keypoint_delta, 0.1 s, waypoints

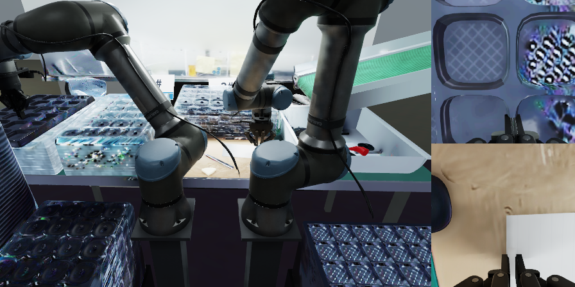R 178 544 938, 0 100 0, -99 0 16, 9. L -785 399 966, 0 100 0, 99 -1 -14, 3. Camera 560, 0 48 88, 100 0 0

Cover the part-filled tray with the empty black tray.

R486451502490501503507501500 L500470500495499500504499499
